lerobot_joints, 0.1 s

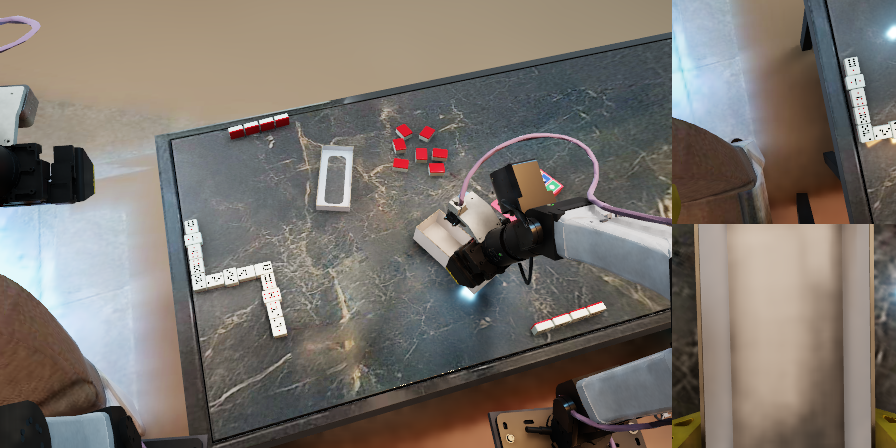R joints 12 82 39 -24 -10 -23, 281 -223 38, 33 24 -91, 59 -81 0, 58. L joints 14 76 96 -83 5 11, 270 358 308, 47 2 -88, 2 -100 -1, 94. Camera -124 33 792, 54 -4 -84, -8 -100 0
{"right_j1.pos": 11.6, "right_j2.pos": 82.5, "right_j3.pos": 38.9, "right_j4.pos": -24.2, "right_j5.pos": -10.0, "right_j6.pos": -22.6, "right_grip.pos": 61, "left_j1.pos": 13.5, "left_j2.pos": 75.9, "left_j3.pos": 96.5, "left_j4.pos": -83.0, "left_j5.pos": 5.3, "left_j6.pos": 10.8, "left_grip.pos": 100}

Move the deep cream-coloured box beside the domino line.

{"right_j1.pos": 19.3, "right_j2.pos": 78.1, "right_j3.pos": 41.9, "right_j4.pos": -30.4, "right_j5.pos": -5.2, "right_j6.pos": -12.0, "right_grip.pos": 59, "left_j1.pos": 13.5, "left_j2.pos": 75.9, "left_j3.pos": 96.5, "left_j4.pos": -83.0, "left_j5.pos": 5.3, "left_j6.pos": 10.8, "left_grip.pos": 100}
